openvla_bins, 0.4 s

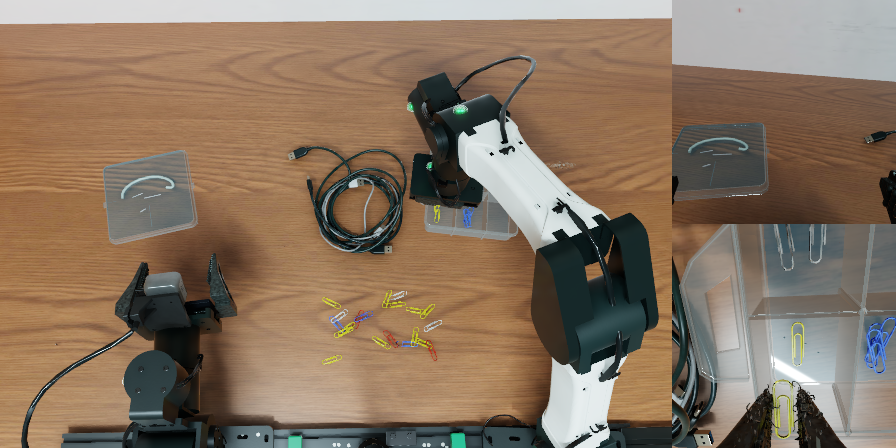R 162 -40 887, 3 31 95, 99 13 -7, 7. L -213 59 763, -10 -88 46, 99 -12 -2, 86. Camera 897, -3 -34 -94

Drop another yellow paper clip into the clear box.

127 129 131 129 128 127 58 128 128 128 128 128 128 253
